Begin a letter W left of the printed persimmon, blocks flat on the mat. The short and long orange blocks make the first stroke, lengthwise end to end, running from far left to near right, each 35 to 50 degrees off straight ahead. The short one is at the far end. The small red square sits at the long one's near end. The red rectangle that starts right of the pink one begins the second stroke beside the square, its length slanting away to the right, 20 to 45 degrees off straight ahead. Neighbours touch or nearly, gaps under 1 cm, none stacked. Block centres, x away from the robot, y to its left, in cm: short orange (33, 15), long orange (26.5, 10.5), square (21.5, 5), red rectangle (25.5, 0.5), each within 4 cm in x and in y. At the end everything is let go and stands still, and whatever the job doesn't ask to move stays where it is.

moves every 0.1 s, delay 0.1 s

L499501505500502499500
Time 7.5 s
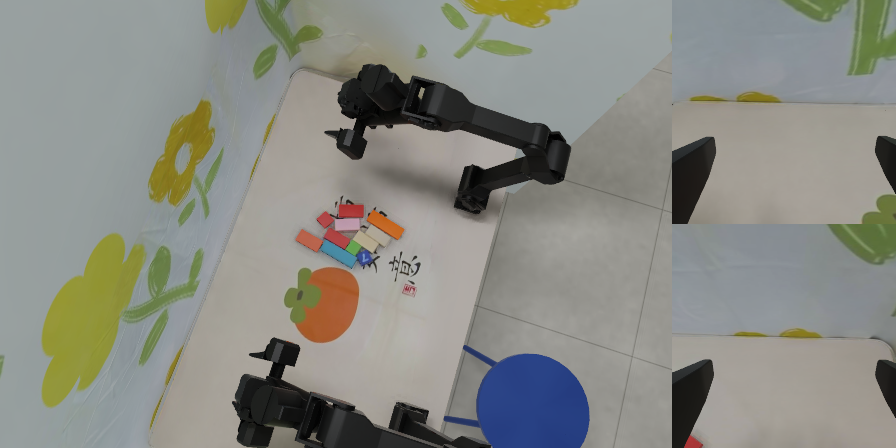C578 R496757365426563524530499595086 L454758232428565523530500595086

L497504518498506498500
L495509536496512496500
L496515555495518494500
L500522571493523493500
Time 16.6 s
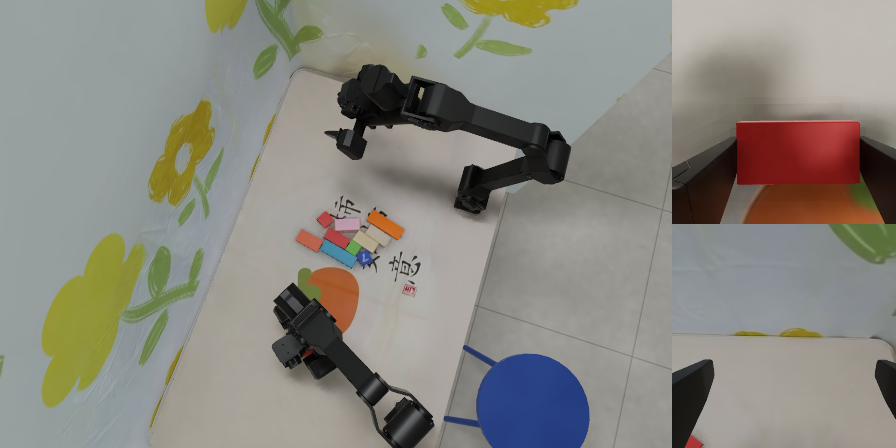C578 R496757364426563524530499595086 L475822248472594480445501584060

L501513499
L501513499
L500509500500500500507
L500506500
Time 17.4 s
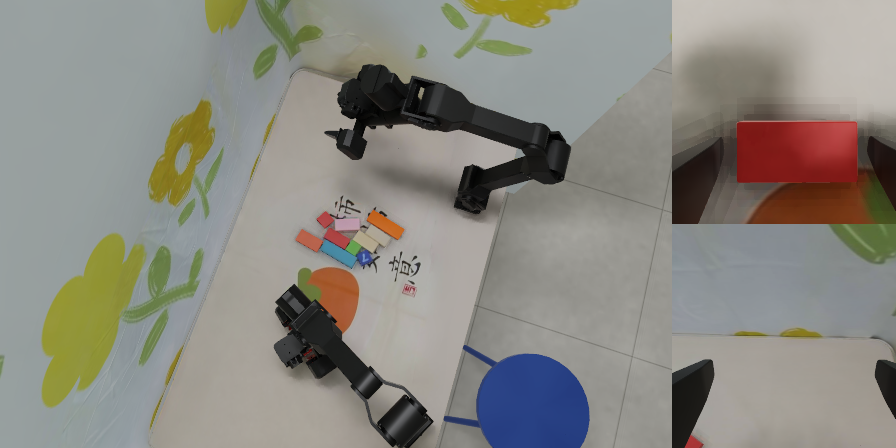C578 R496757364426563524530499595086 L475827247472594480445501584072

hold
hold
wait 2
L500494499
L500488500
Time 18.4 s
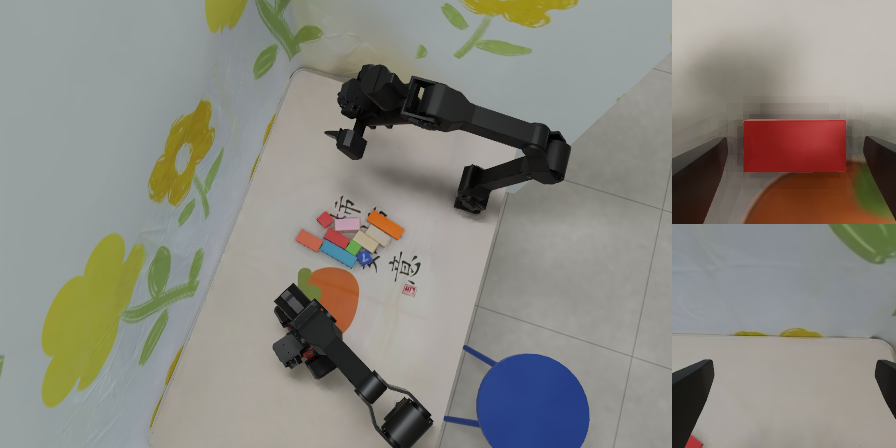C578 R496757364426563524530499595086 L475822248472594480445501584061

L500487500500500501485
L500494500500500500507
hold
hold
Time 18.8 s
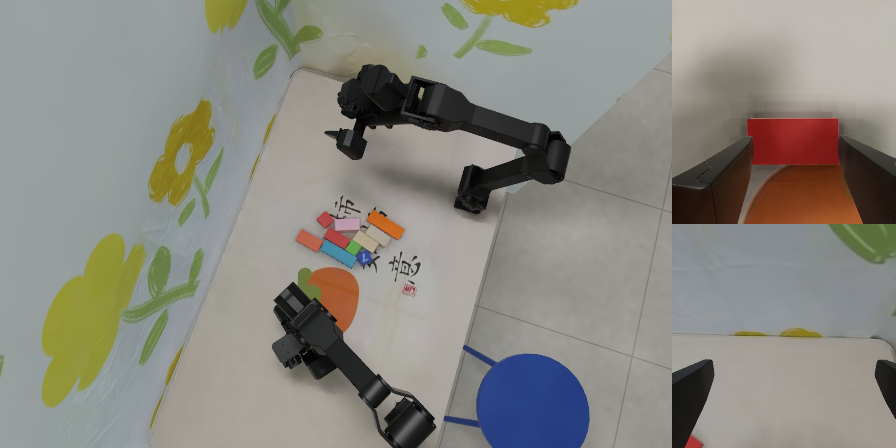C578 R496757364426563524530499595086 L475818248472594480445501584045

hold
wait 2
L499499504500502500500
L498499515500508499500
L495497530500515499500
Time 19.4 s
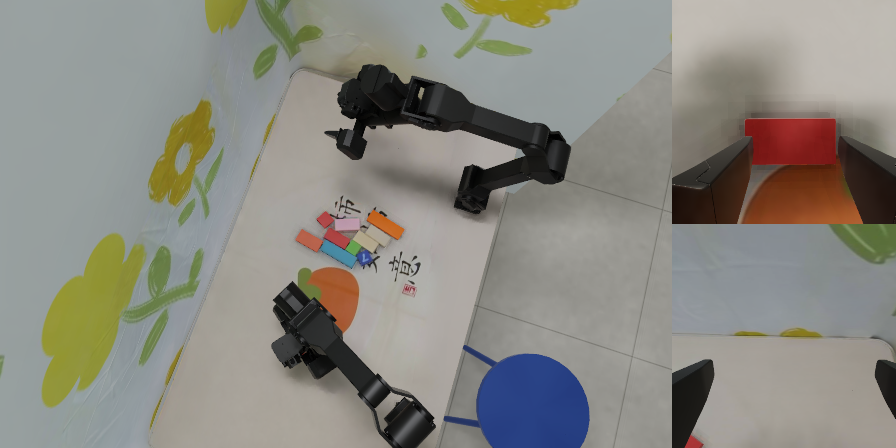C578 R496757364426563524530499595086 L474818250472594481448501585046

L495497545500524498500
L497496557500530498500
L500496567500535498500
L505497573500538499500
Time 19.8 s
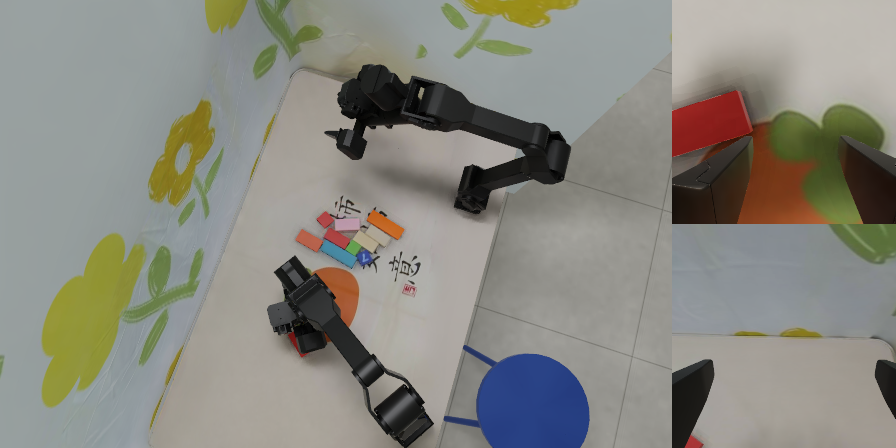C578 R496757364426563524530499595086 L473817272470595493485502599046

L511498577501539500500
L518500577500540500500
L522500574500540501500
L526502568501537502500
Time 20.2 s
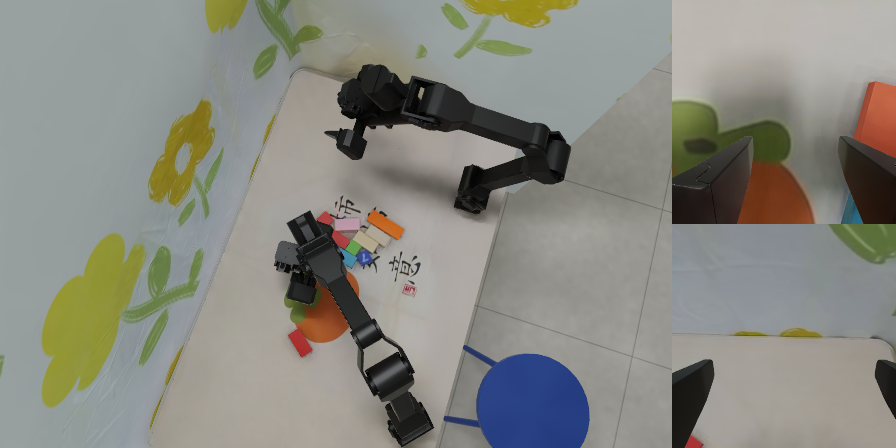C578 R496757364426563524530499595086 L479817302472595511539501592046

L527503558501533503500
L525502548501528503500
L520501535501521502500
L513502521500513501500
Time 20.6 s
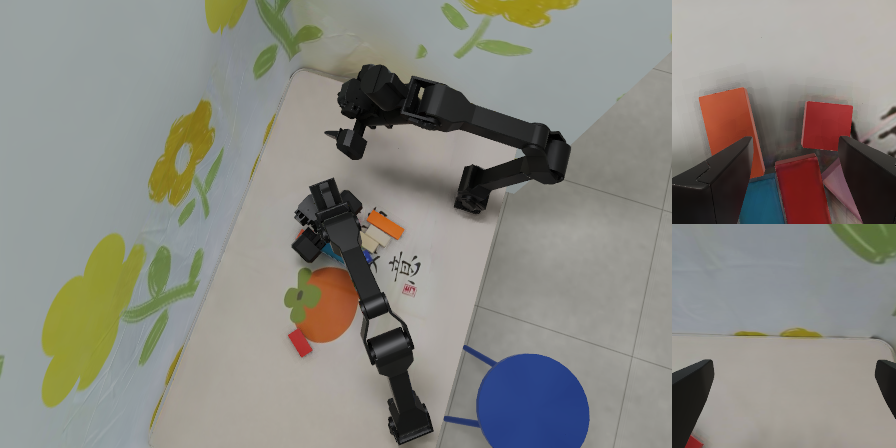C578 R496757364426563524530499595086 L488819321476594522570501572046

L505501508500505501500
hold
L500502498
L499501499
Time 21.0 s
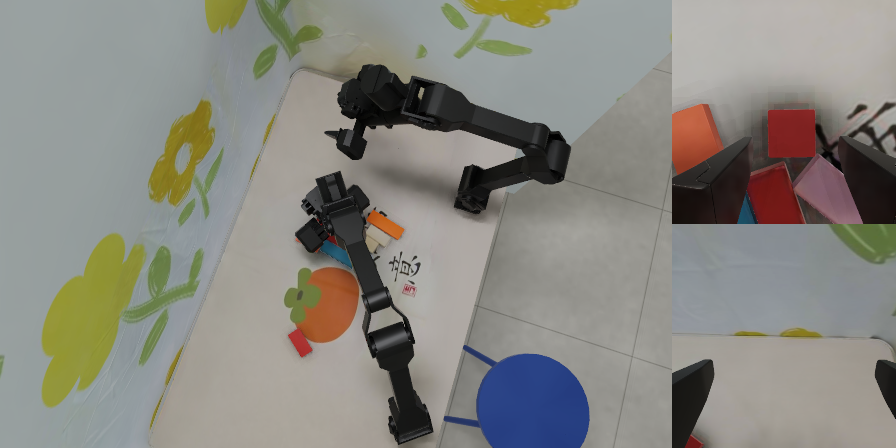C578 R496757364426563524530499595086 L491819324477594524575502566046

hold
L497505502
L496510504500499499500
L495511504
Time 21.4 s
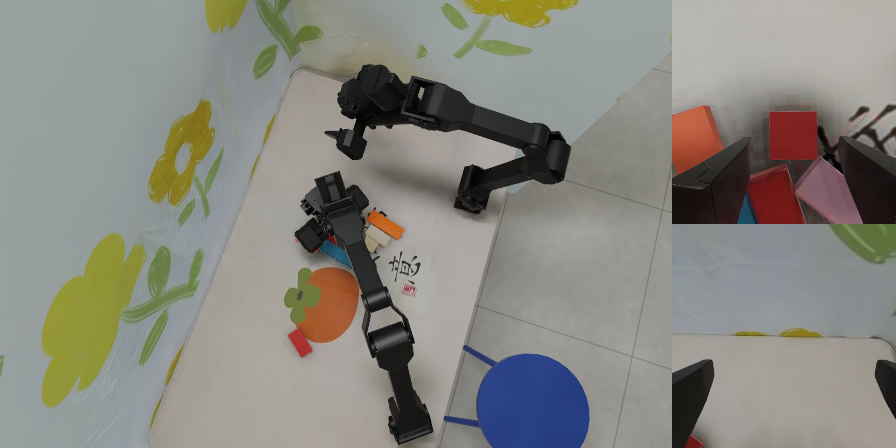C578 R496757364426563524530499595086 L490820325477594524575502566046

L498512502
L499512501
L500513500
L500509499
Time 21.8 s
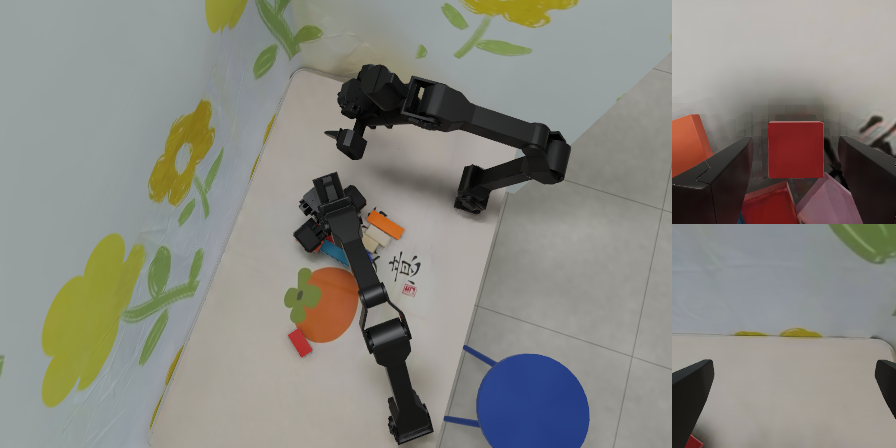C578 R496757364426563524530499595086 L489826325477594524575501567046

L500506499
L500506500
L500505499500500500480
L501503499500500500480
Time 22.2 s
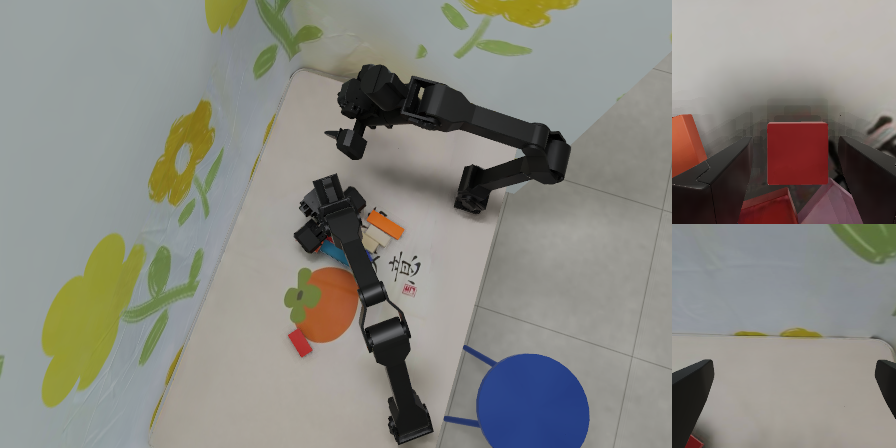C578 R496757364426563524530499595086 L489827325477594524575501567040

L500501500500500500491
hold
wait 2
L500494500500500500507
L501488500
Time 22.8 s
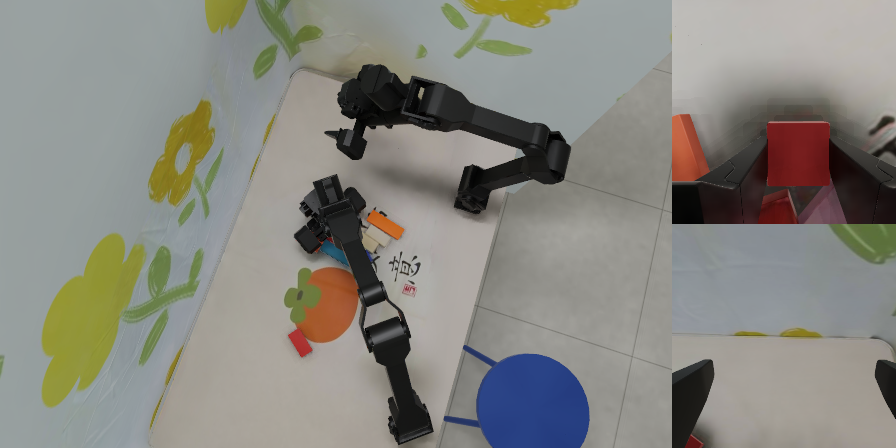C578 R496757364426563524530499595086 L489827325477594524575501567029

L500485500
L500484500
L500484501
L500485500
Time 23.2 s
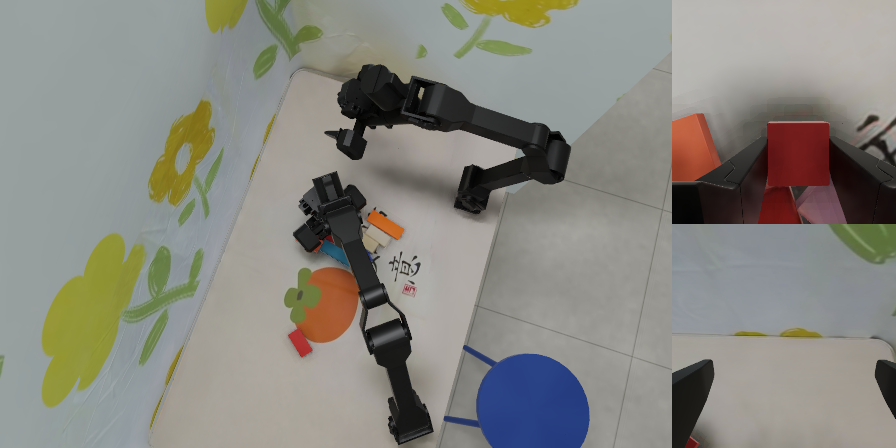C578 R496757364426563524530499595086 L489821325477594524574501567029

L500492500
L500497500
hold
hold
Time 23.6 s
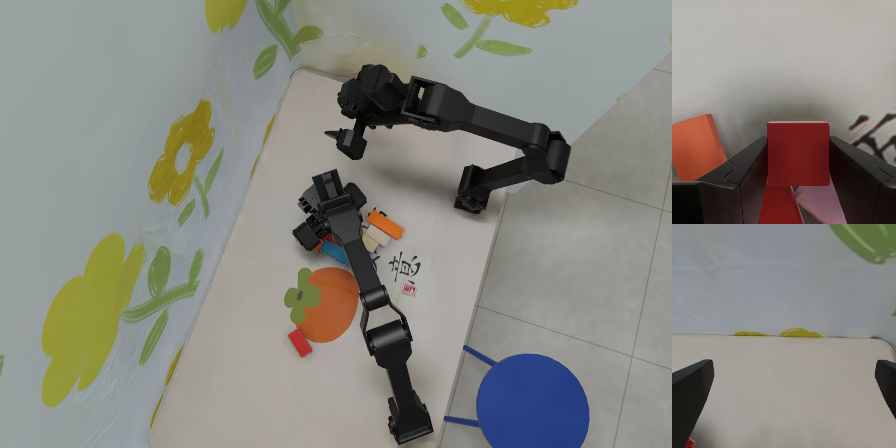C578 R496757364426563524530499595086 L489819325477594524574501567029

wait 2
L498500497
L491497489499501500500
L481495475498502499500
L473492462498503499500
L470492449498503499500
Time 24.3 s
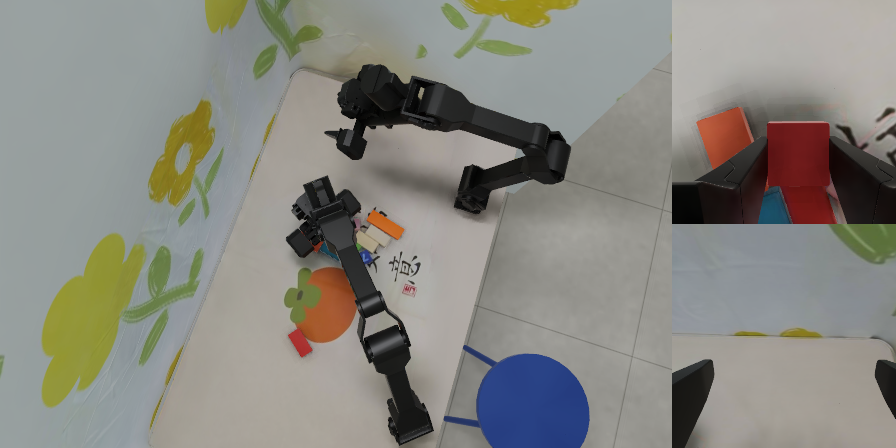C578 R496757364426563524530499595086 L483817317479595523576501565029

L470491440499504500500
L474492431499505500500
L479494425498505499500
L486497422499505499500
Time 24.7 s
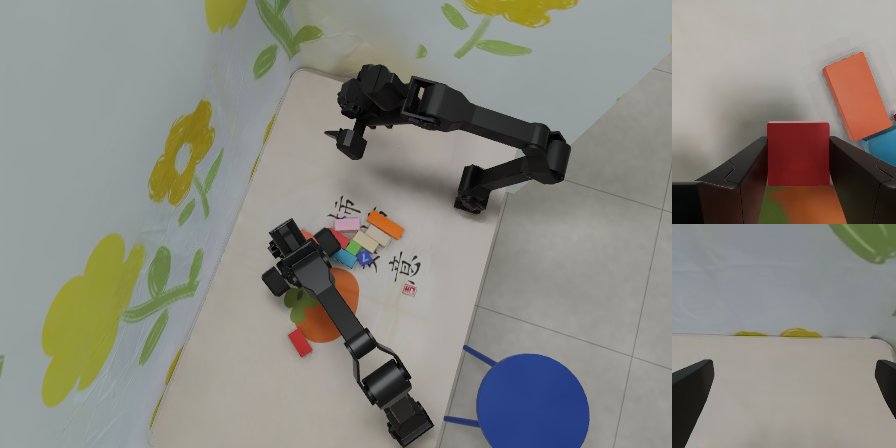C578 R496757364426563524530499595086 L472813290481596523579501561029

L494501422500505500500
L503505425501505500500
L510507430501505500500
L515509437501505501500
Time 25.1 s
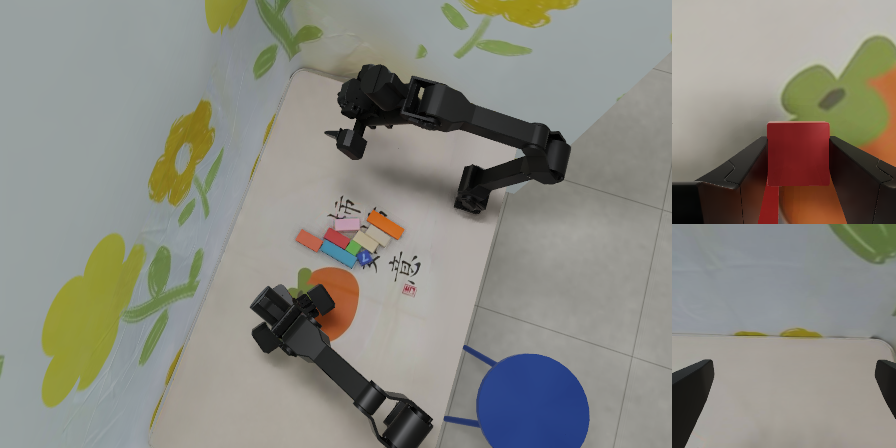C578 R496757364426563524530499595086 L472813263483595525583500556029

L519511446501505502500
L519512456501504502500
L517511466501502502500
L515509477501502501500
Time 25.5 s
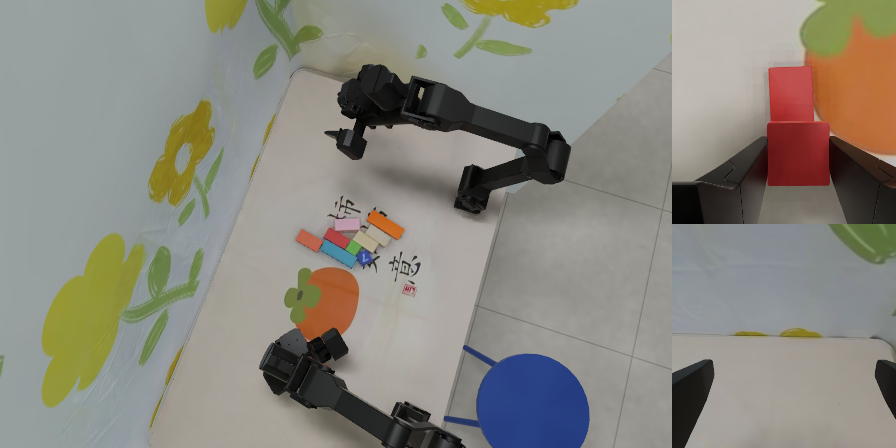C578 R496757364426563524530499595086 L480817241482594528586501551029

L509506487
L504502495
hold
hold
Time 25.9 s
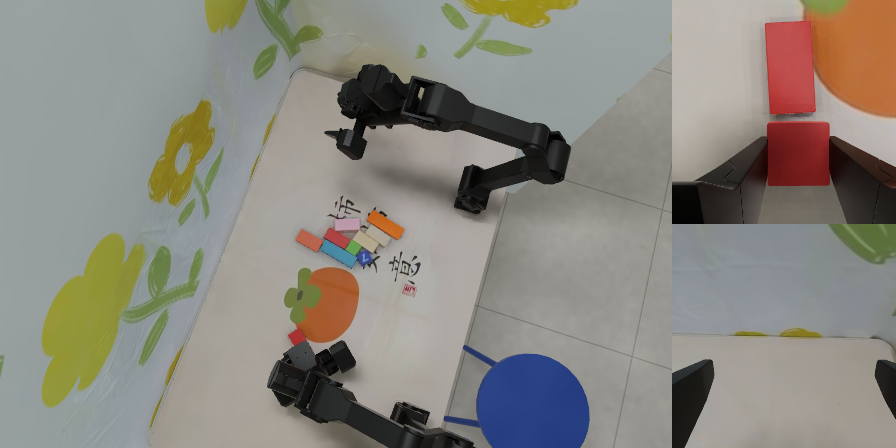C578 R496757364426563524530499595086 L482818238482594529586501550029

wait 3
L499506500
L499512499501501501500
L499516498
L500511499
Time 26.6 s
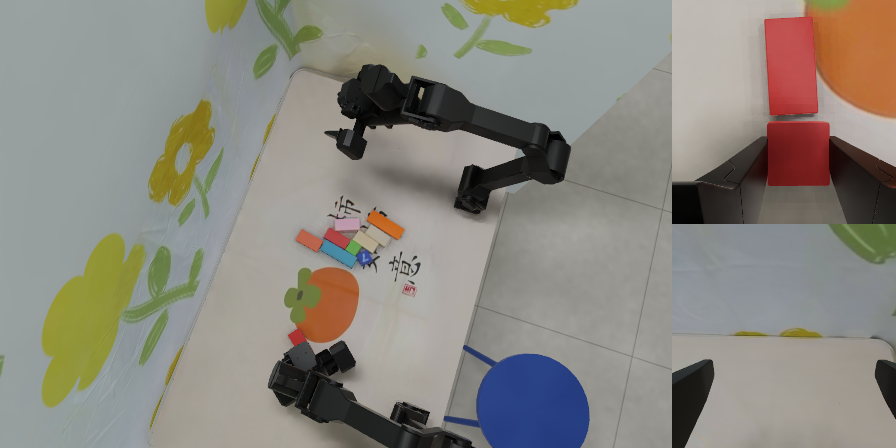C578 R496757364426563524530499595086 L482822238482594530587501550029

L500510500
L500511501
L500512500
L501509499
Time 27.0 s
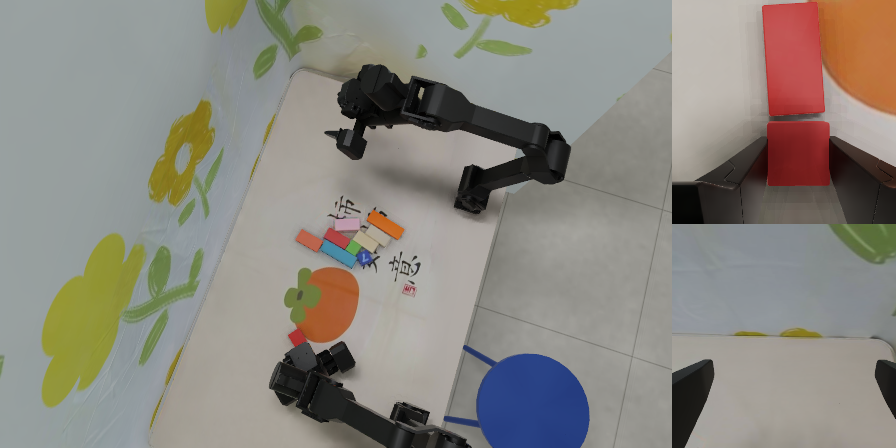C578 R496757364426563524530499595086 L482826238482594530587501550029

L501507500
L500504500500500500515
L499501500500500500515
L500501499500500500509
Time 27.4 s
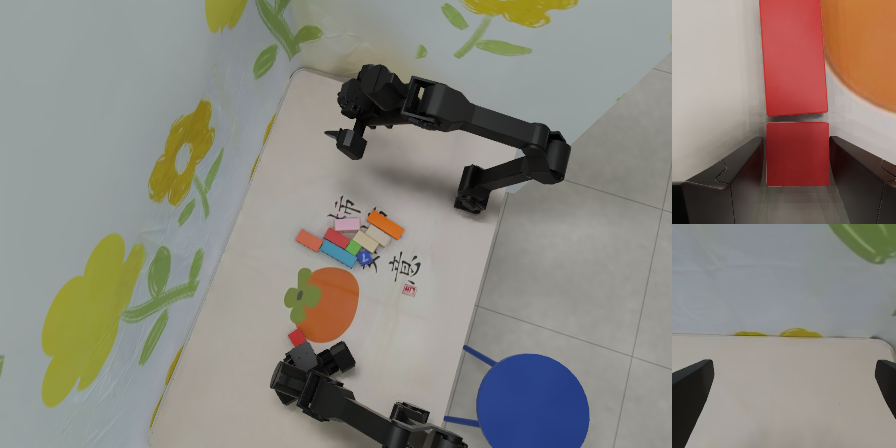C578 R496757364426563524530499595086 L482828238482594530587501550040

hold
hold
hold
hold
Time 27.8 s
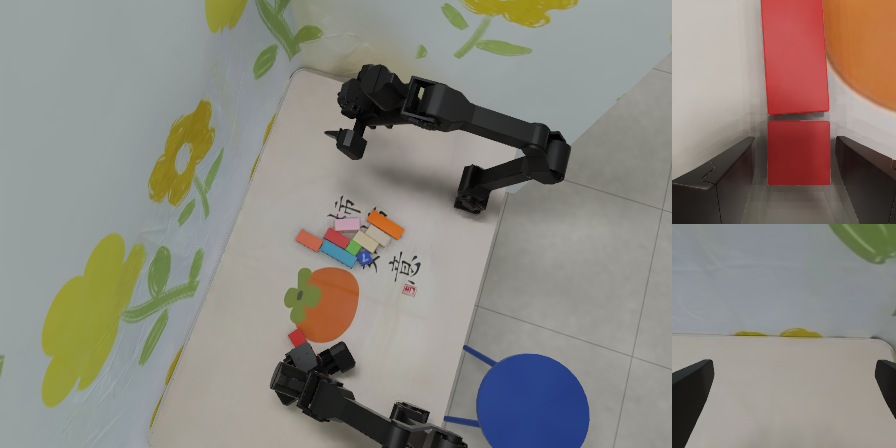C578 R496757364426563524530499595086 L482828238481594530587501550043

hold
L500494500
L501488500
L500484501
L500489500
L500489500
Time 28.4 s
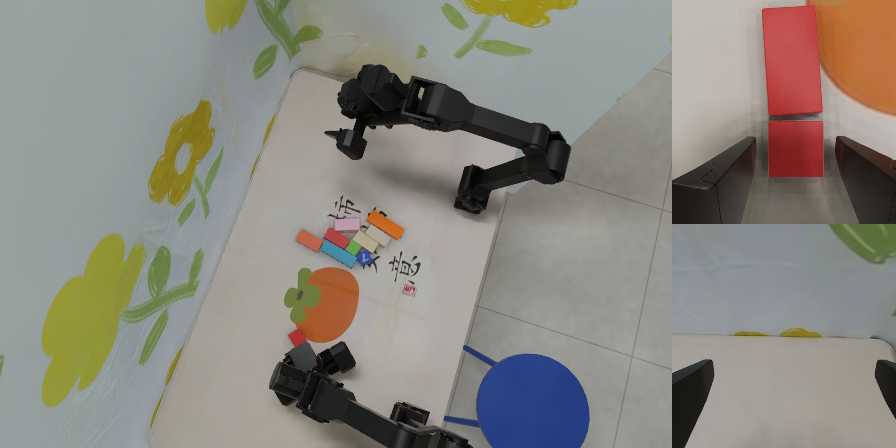C578 R496757364426563524530499595086 L482823238482594530587501550043

L500487500
L499488500
L500494500
hold
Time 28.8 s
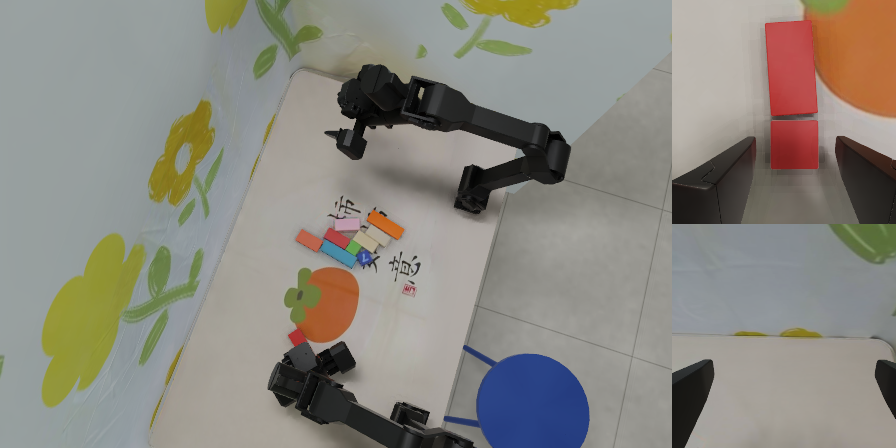C578 R496757364426563524530499595086 L482819238482594530587501550043

hold
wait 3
L499499502
L497498505499499499500
L496496511499498498500
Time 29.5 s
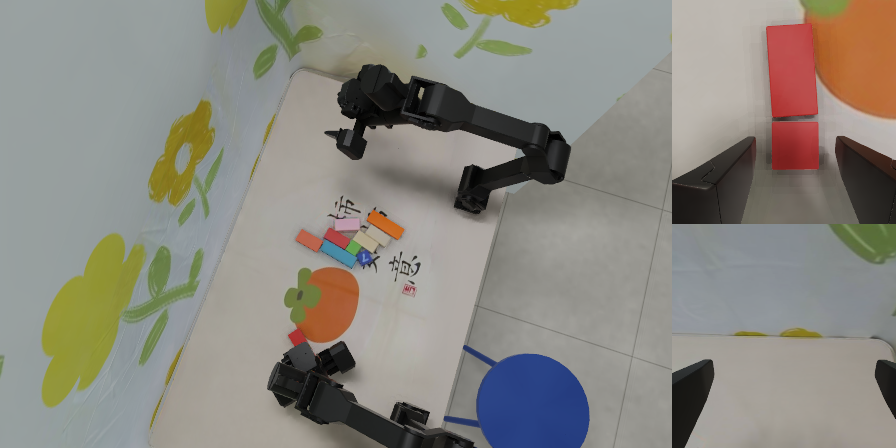C578 R496757364426563524530499595086 L481819239482594530587501550043

L494495517498496497500
L493494525498495497500
L493493531498494497500
L494493537498494497500
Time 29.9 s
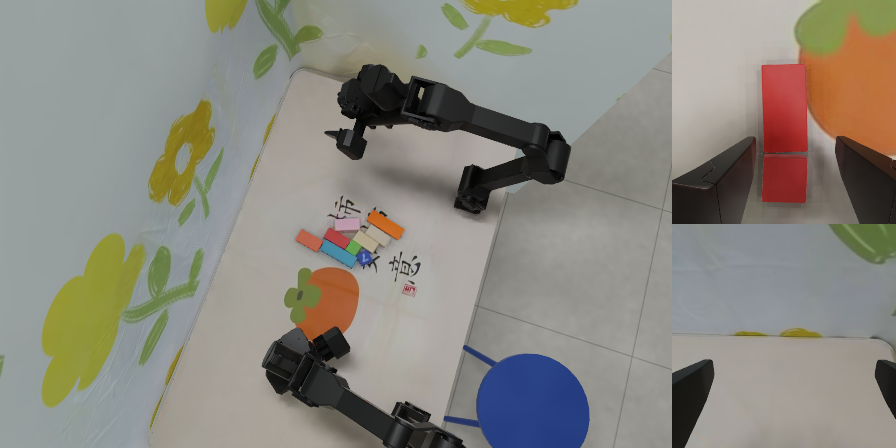C578 R496757364426563524530499595086 L479817246483595527584500554043

L496493543497493497500
L498493549497492497500
L503494554498492498500
L508496558498491499500
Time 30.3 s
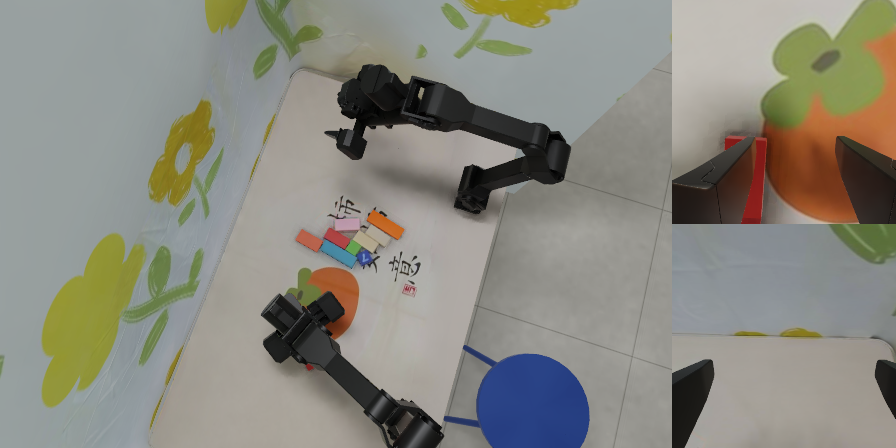C578 R496757364426563524530499595086 L478814267484597521578499563043

L514498560498491500500
L520499562498491501500
L527501562499491501500
L533503560500491501500
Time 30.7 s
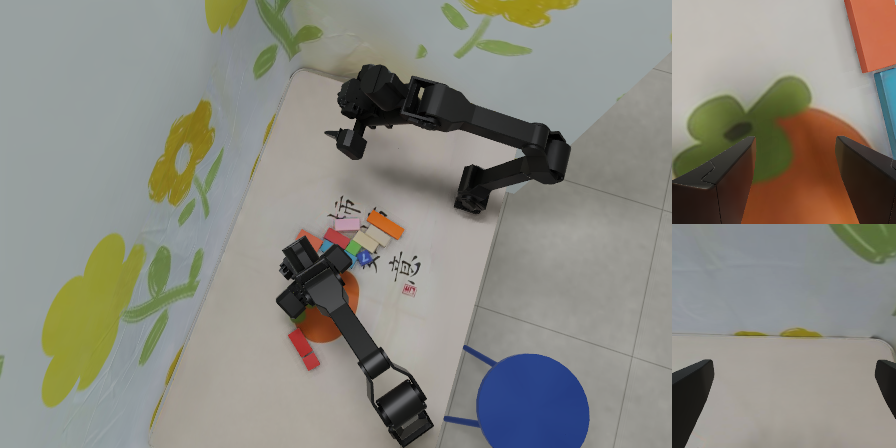C578 R496757364426563524530499595086 L484813289481597516571502571043

L538504557501492502500
L541505553502493502500
L543505547502493502500
L543505541503493502500
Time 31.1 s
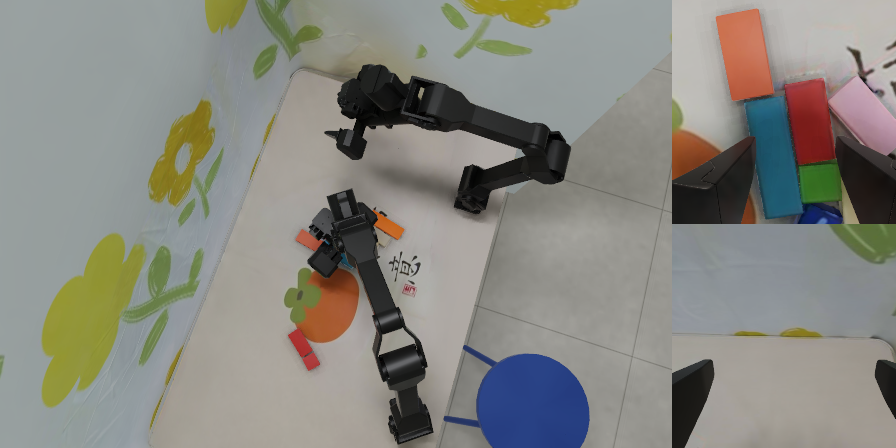C578 R496757364426563524530499595086 L501816314476596515562503579043

L542507534503494502500
L538507528503495502500
L531505521503496502500
L523504514502497501500
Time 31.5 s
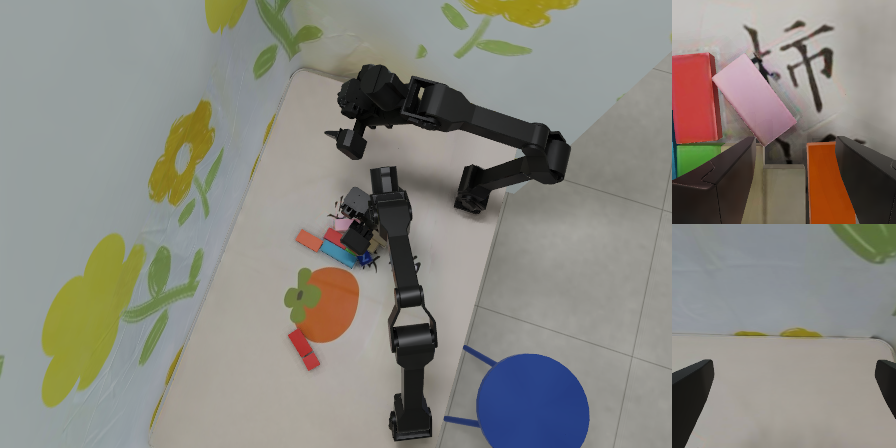C578 R496757364426563524530499595086 L516818325472594517556502583043

L514503507
L505501502
hold
hold
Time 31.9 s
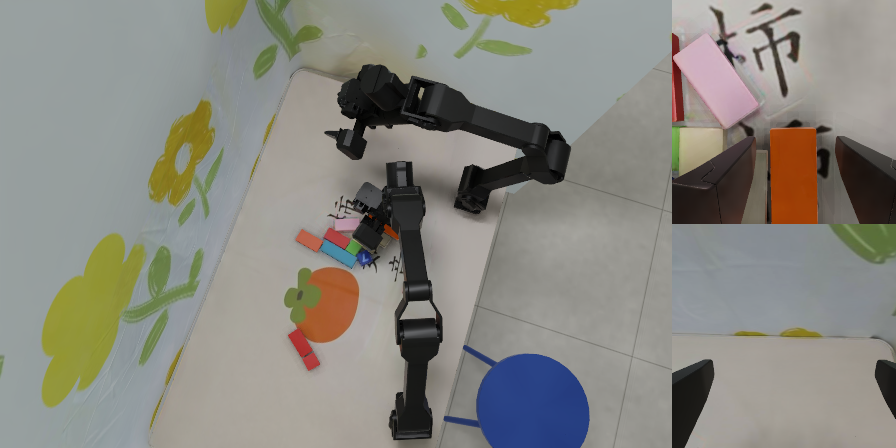C578 R496757364426563524530499595086 L519819327471594517555501584043

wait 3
L499506501
L497512503499499500500
L497513503
L498512502
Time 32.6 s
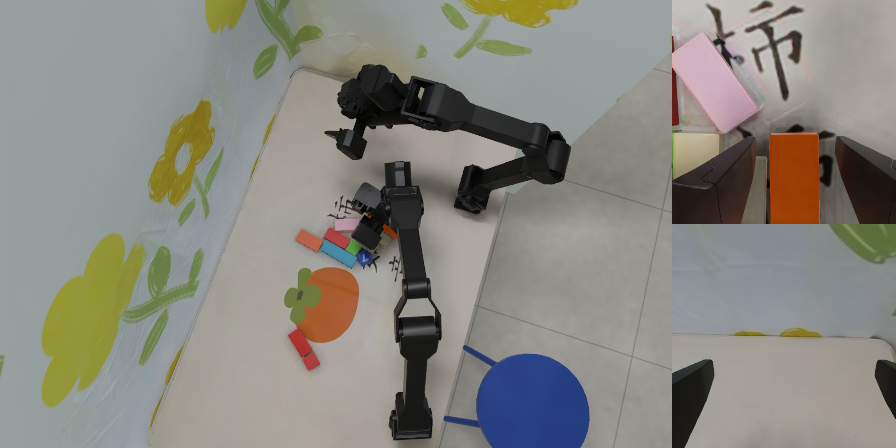C578 R496757364426563524530499595086 L519823328471594516554503584043

L499512501
L500512500
L501508500
L500506500
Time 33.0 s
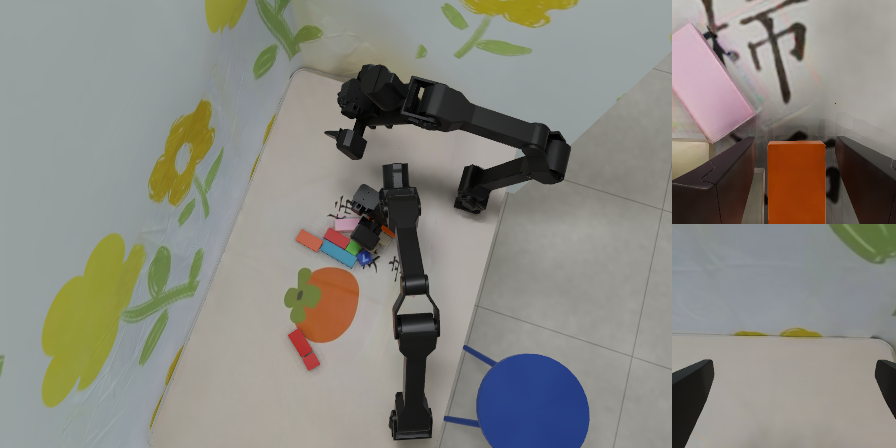C578 R496757364426563524530499595086 L518827328471594516554502584043

L499505500
L500504500500500500482
L500502500500500500482
L500501499500500500494
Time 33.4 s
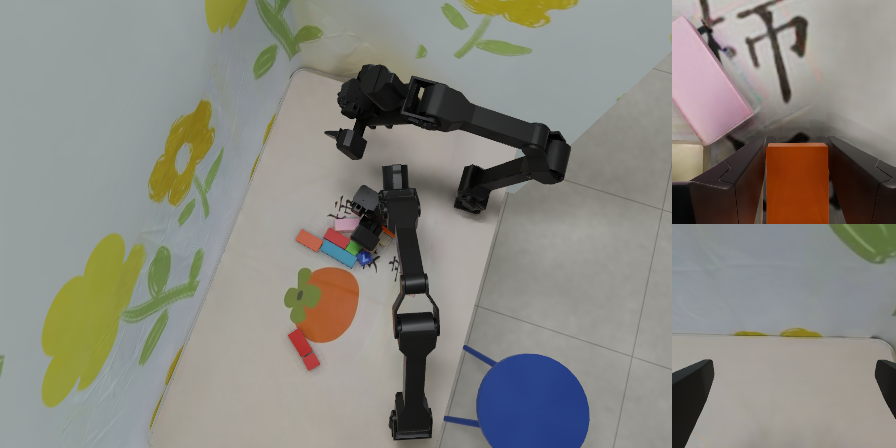C578 R496757364426563524530499595086 L518828328471594516554502584028

hold
hold
hold
L500494500
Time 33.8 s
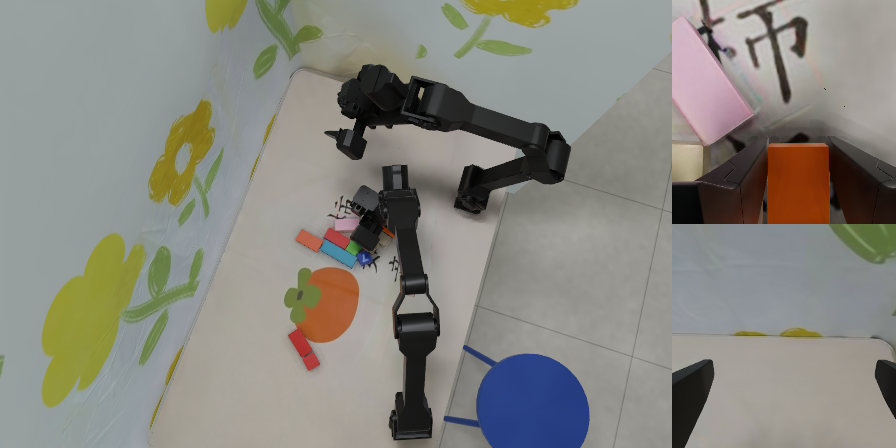C578 R496757364426563524530499595086 L518828328471594517554502584029

L500487500
L500484501
L500484501
L500485500
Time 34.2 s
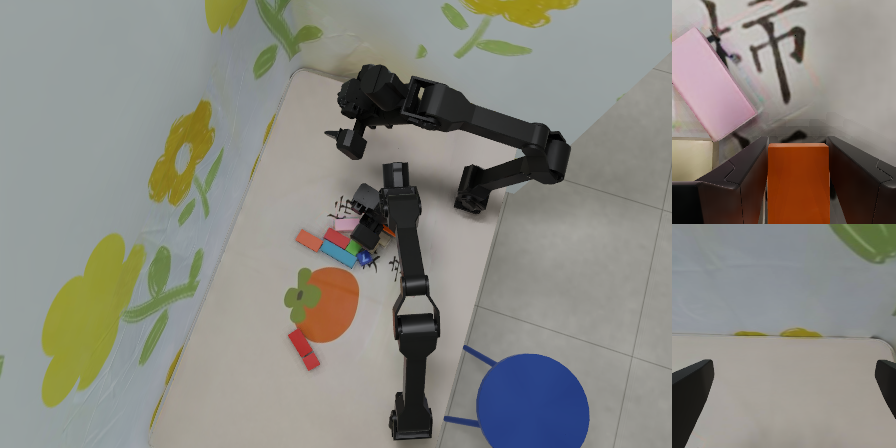C578 R496757364426563524530499595086 L518823328471594516554502584029

L500486500
L500491500
L500497500
hold
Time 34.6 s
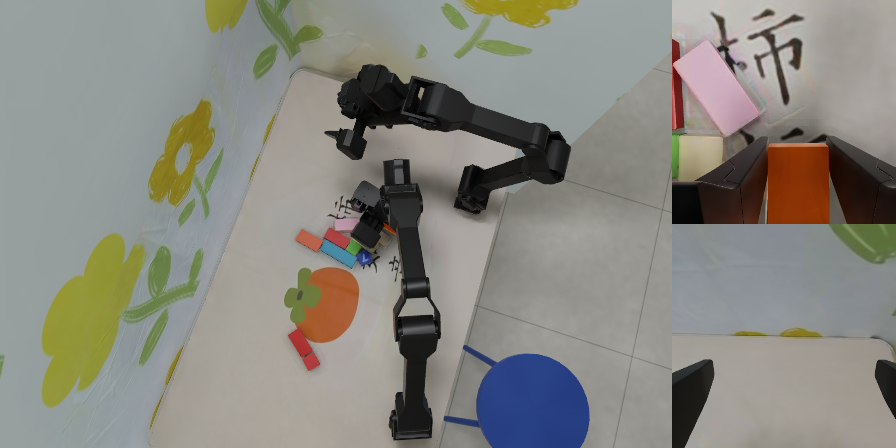C578 R496757364426563524530499595086 L518819328471594516554502584029

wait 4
L495499498500499500500
L481498492500496500500
L462497483500491500500
L445496472501487500500
L434496460500484500500
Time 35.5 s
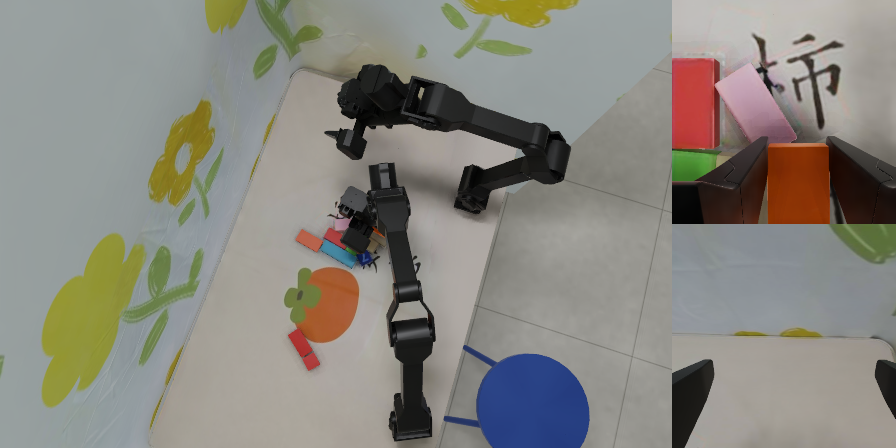C578 R496757364426563524530499595086 L508819323469594514547502588029

L427496447500482500500
L424496435500480500500
L427498423500478500500
L434499413500476500500
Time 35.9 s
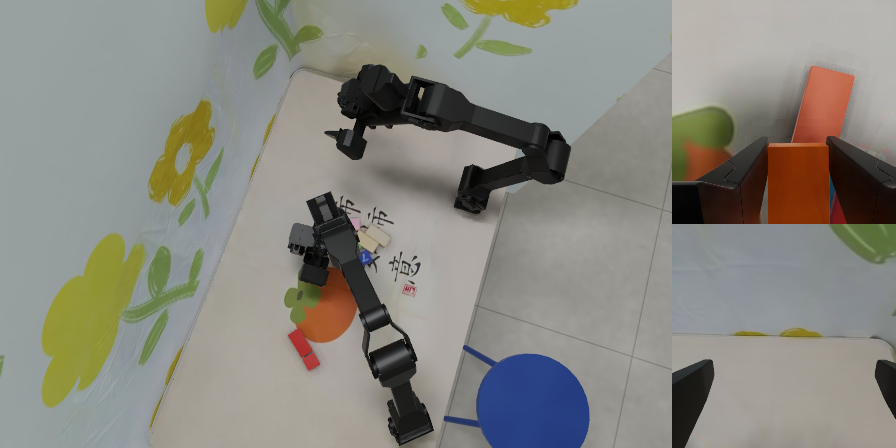C578 R496757364426563524530499595086 L479817301467594506522502598029

L444500406500476500500
L456502404500476500500
L469503406500477500500
L482504411500479500500
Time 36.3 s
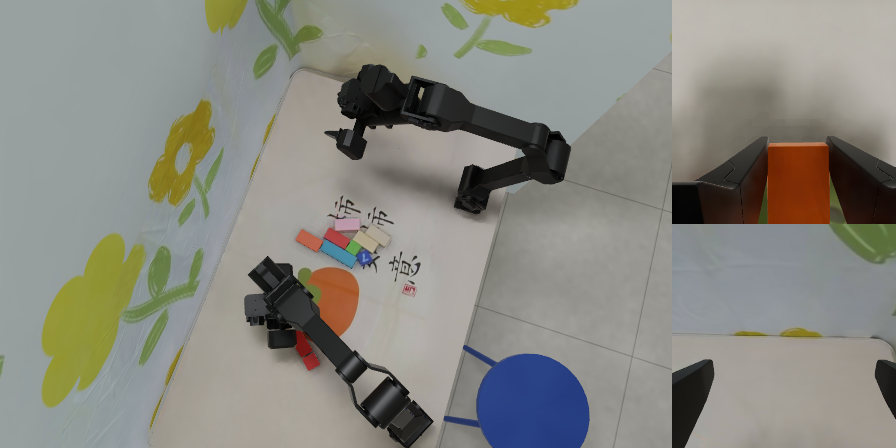C578 R496757364426563524530499595086 L457817258467594493484502599029

L492505419500481500500
L499506431500483500500
L503505444500486500500
L505504459501489500500
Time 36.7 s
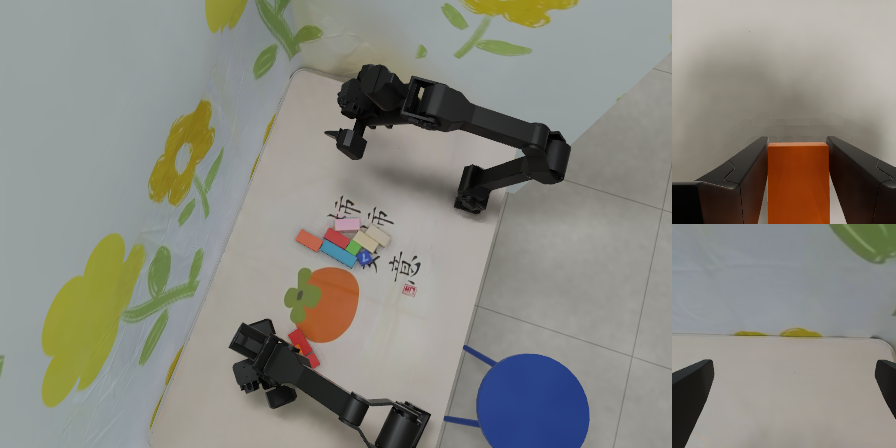C578 R496757364426563524530499595086 L455818230469594485460502592029

L504502477500494500500
L502501492
hold
hold
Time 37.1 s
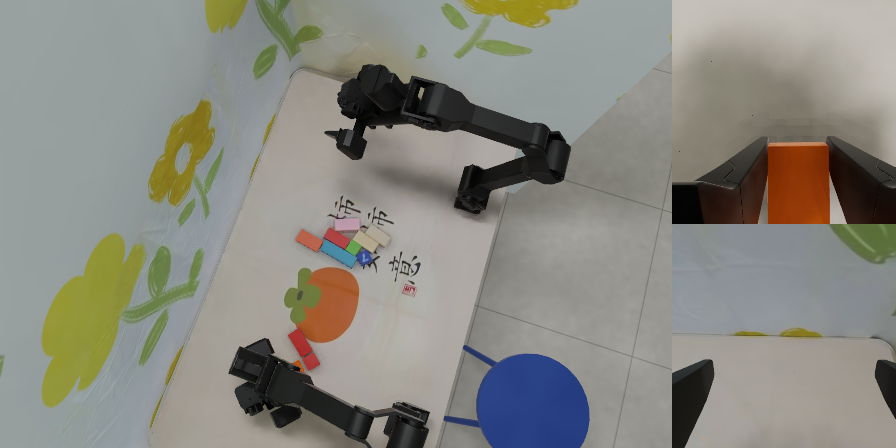C578 R495757364426563524530499595086 L456819224470594483455502589029

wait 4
L501506500
L501512500
L501514501501500500500
L500513501
L500513500
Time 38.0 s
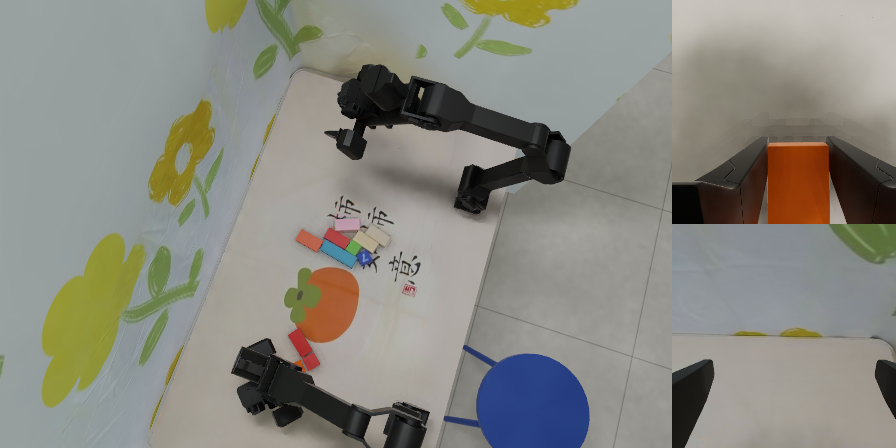C578 R495757364426563524530499595086 L457823224470594484455501590029

L500512499
L500509500
L500506500
L500503500500500500515
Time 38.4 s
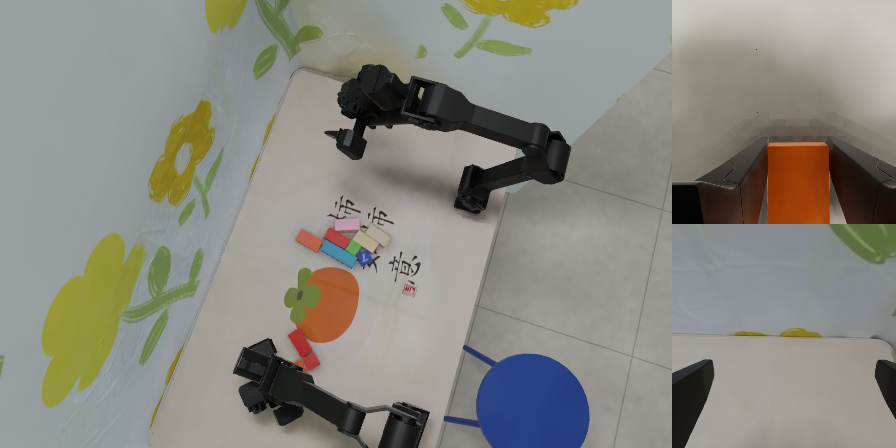C578 R495757364426563524530499595086 L457827224470594484455501589029

L499501499500500501515
L499501500500500500508
hold
hold
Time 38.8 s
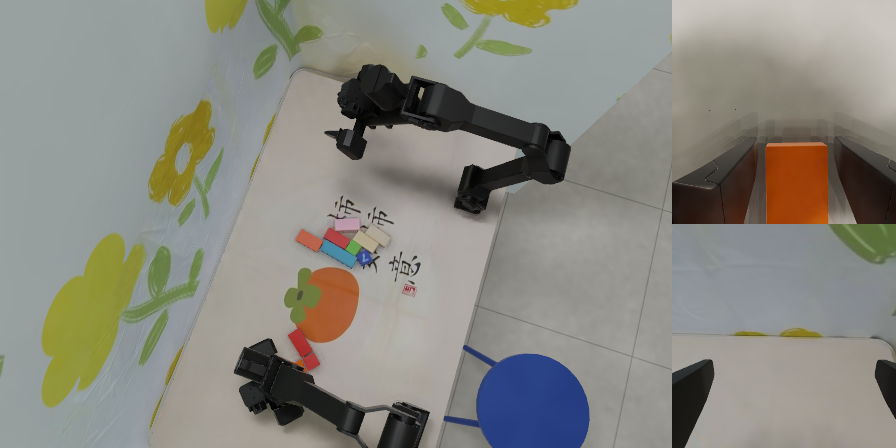C578 R495757364426563524530499595086 L457828224470594484455501590041

hold
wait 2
L500493500
L500488499
L500484500
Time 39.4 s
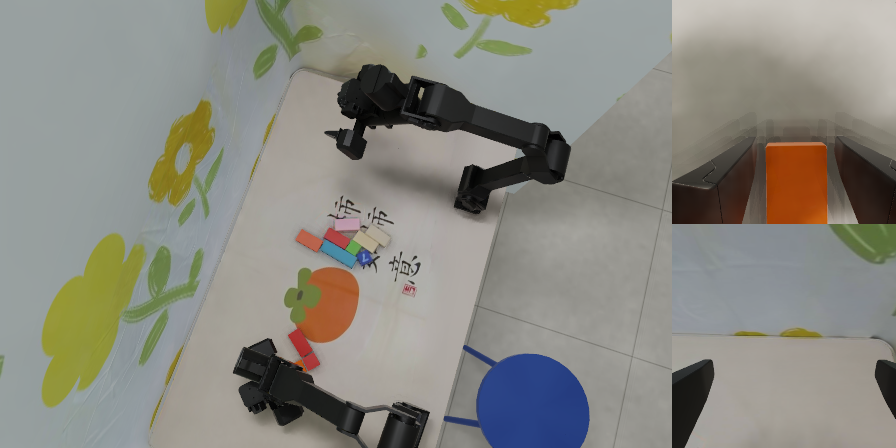C578 R496757364426563524530499595086 L457825224470594484455501589042

L500489500
L499488500500500501505
L500487500500500500505
L500488501
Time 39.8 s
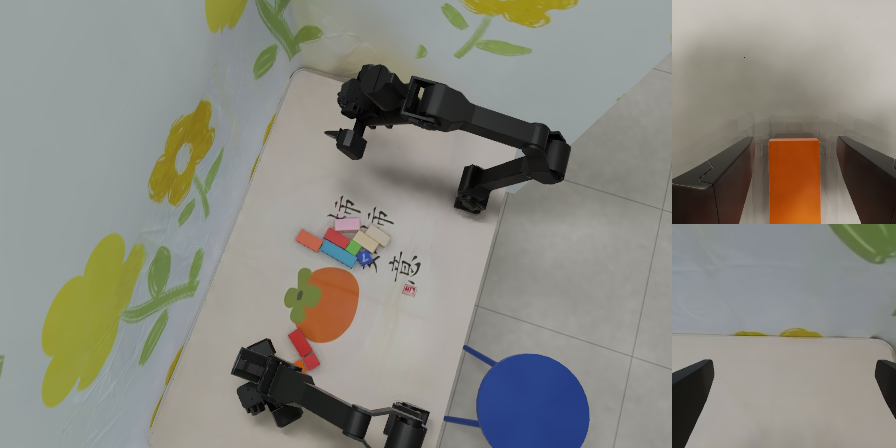C578 R496757364426563524530499595086 L457820224470594484455501589047

L500494501
L499498500
hold
hold
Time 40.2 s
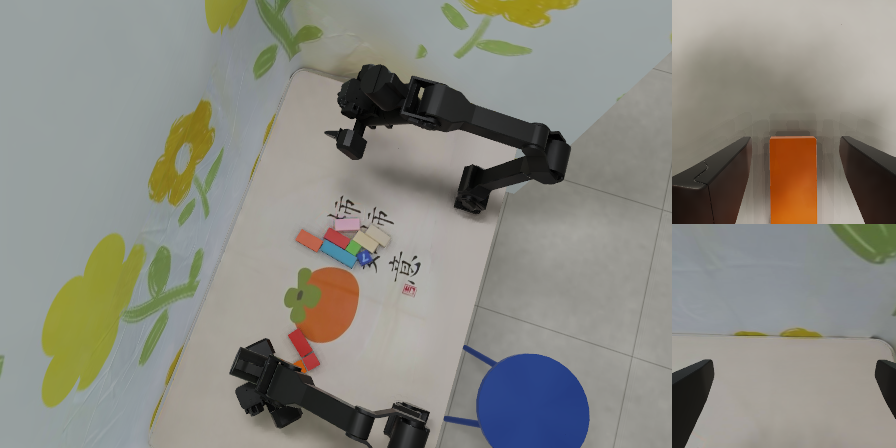C578 R496757364426563524530499595086 L457819224470594484455501590047

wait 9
L499499506500502500500
L495497525500508501500
L492496550500517500500
L493495574500524500500
L500495593500529500500
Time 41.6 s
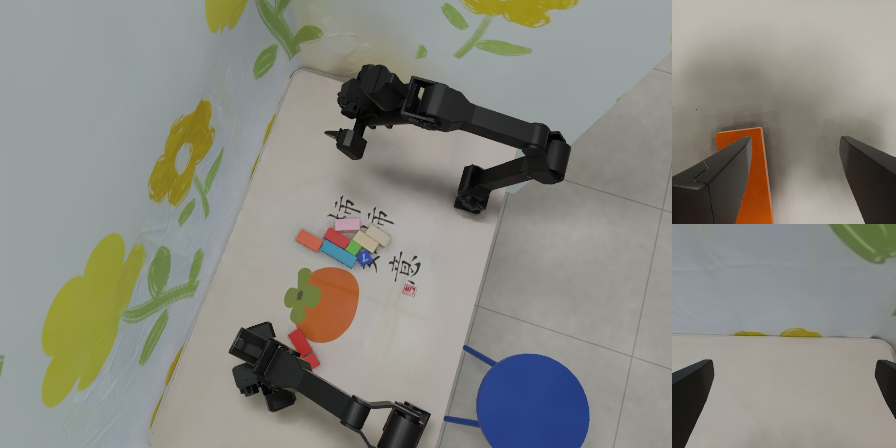C578 R496757364426563524530499595086 L454817241467594490474501597047

L512496606500533500500
L527498611500535500500
L540501608499534500500
L549502598500531500500
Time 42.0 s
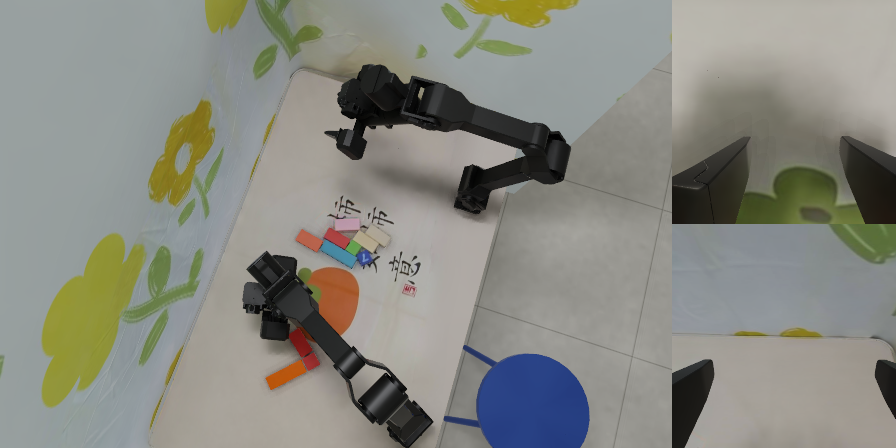C578 R496757364426563524530499595086 L463817285467594506521501598047

L552503582500527500500
L546504560500521500500
L530504535499513500500
L512502513499505500500
